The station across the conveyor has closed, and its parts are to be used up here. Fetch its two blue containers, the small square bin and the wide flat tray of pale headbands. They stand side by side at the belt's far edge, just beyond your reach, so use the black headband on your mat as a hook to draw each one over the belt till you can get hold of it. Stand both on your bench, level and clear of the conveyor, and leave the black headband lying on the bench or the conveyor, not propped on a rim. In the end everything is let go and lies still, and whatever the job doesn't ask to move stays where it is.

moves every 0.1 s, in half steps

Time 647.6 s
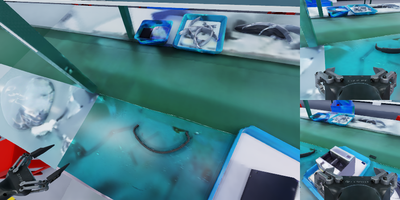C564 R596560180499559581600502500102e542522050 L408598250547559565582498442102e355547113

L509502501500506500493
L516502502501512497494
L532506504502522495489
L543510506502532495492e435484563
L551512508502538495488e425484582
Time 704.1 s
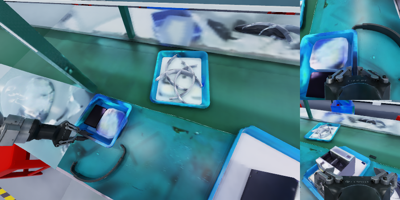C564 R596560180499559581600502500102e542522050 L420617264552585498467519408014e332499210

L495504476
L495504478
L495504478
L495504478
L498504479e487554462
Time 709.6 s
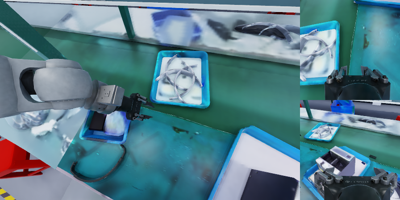C564 R596560180499559581600502500102e542522050 L490608287551586507479521405038e386487251

L547506524
L556510527503496501500
L570508528
L546506522
L542506524501496502500
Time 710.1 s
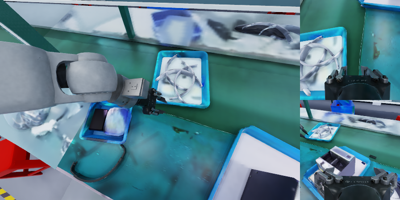C564 R596560180499559581600502500102e542522050 L502610292551586509480522404038e398490254

L544508523
L551504518e540522508
L536506520502496499500e528520506
L520504513
L518502508
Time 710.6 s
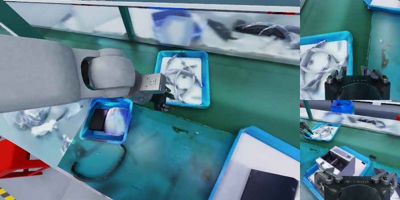C564 R596560180499559581600502500102e542522050 L511611296550586511482522404038e406494255

L519502510
L522504506
L516502507
L514502507
L513502506
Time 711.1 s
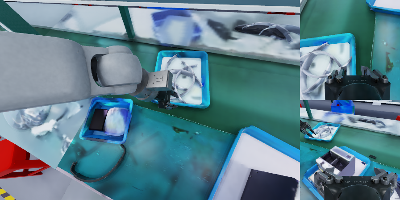C564 R596560180499559581600502500102e542522050 L515611297550586511482523404038e409495255

L512502504
L512502504
L512502504
L507502501
hold
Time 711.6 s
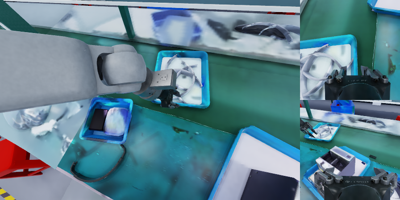C564 R596560180499559581600502500102e542522050 L517612298550586511482523404038e412496256

hold
hold
L500510500
L501518502
L502530506
L501534508
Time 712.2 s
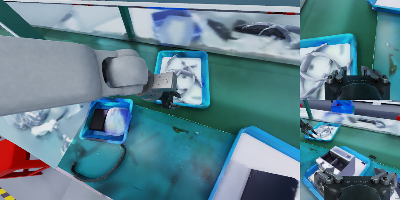C564 R596560180499559581600502500102e542522050 L518616298550586510482522404038e413498256

L497532508
L499518507
L500514506
L500516504
L499518503
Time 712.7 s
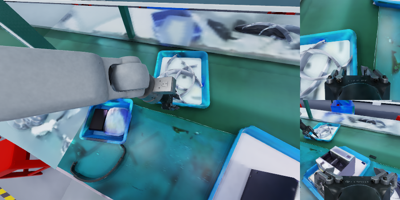C564 R596560180499559581600502500102e542522050 L518621299550586511483522404038e415502256

L500514504e514500498
L500512506e514498498
L499506507
L498506505
L501512502
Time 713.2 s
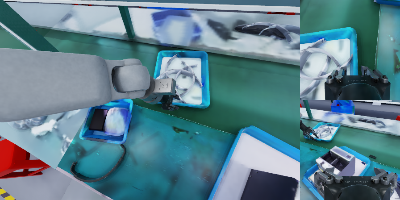C564 R596560180499559581600502500102e542522050 L518623300550586511482522404038e417502256

L500510500500502500461
L499504503500502500461
L499500503500500500473
L497502499500500500482
L497502499500500500482
L499502498500500500482
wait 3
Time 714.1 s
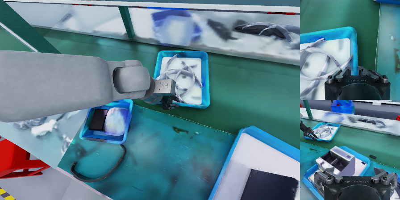C564 R596560180499559581600502500102e542522050 L518624300551586511482523404019e417503256

hold
L498498496
L498496494
L491494478
L487492462500502500490
L483494438498506501490
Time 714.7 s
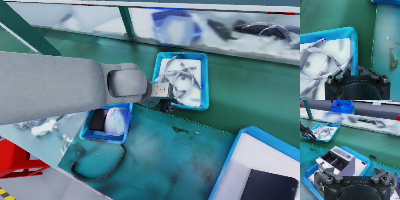C564 R596560180499559581600502500102e542522050 L515622296551585511482523404018e413500256

L482498423498508501490
L486500434498508501490
L486502432498508501490
L481500428498508501490
L481500428498508501490
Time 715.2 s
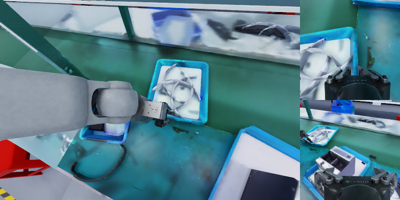C564 R596560180499559581600502500102e542522050 L511622282551586509477523406018e406496256

L483502425498508501490
L481500421498508501490
L483500425498508501490
L481500426498510501490
L480500424497510499490
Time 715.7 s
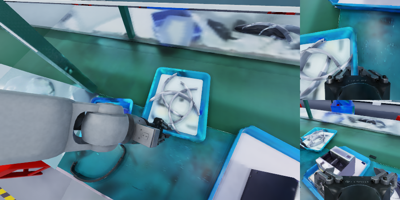C564 R596560180499559581600502500102e542522050 L506622266551586506471524407018e401494255

L482500430497508499490
L481500426498508501490
L480498424498508501490
L481498428498506501490
L481498428
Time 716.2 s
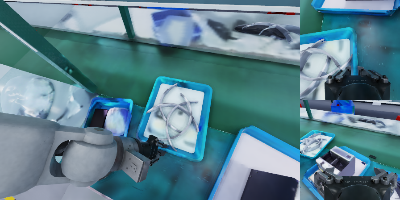C564 R596560180499559581600502500102e542522050 L501622250551586504467523408017e397493254

L478498425
L480498428
L480500428
L478500425
L479500427
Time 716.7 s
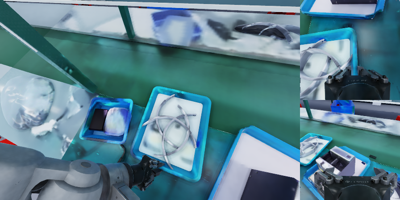C564 R596560180499559581600502500102e542522050 L495622235551586504467524409017e394494254

L478500425
L476500424
L477500427
L477500427
L476500424
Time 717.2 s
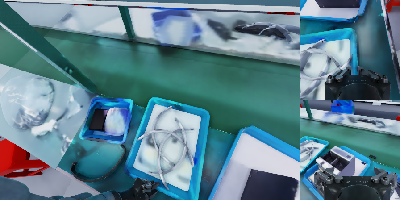C564 R596560180499559581600502500102e542522050 L490622220552586504467524409017e393497254

L477500427e519502503
L480500435e528496504
L485498446
L485498452
L489498461
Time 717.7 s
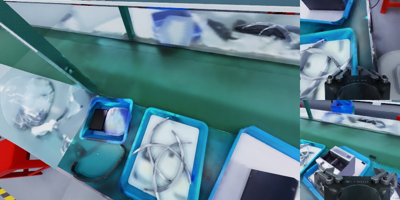C564 R596560180499559581600502500102e542522050 L486622208551586503467523408017e396499255

L492500469e527490502
L493500473e533484502
L493500477
L494498481
L494498481
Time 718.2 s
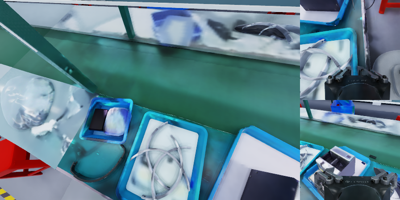C564 R596560180499559581600502500102e542522050 L485622203551586503467523408017e401498255

L496500484e518490501
L496500484e522488500
L496498484
L496498484
L498500490
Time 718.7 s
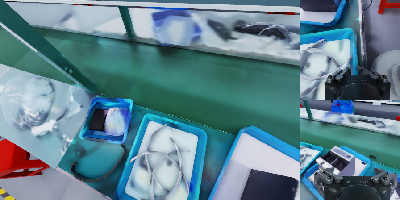C564 R596560180499559581600502500102e542522050 L484622201551586503467523408017e403497256

L500500494
L500500494
L500500494
L500500494
L500500494
L500500496
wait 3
L499500498500502500524
L499500498500502500524
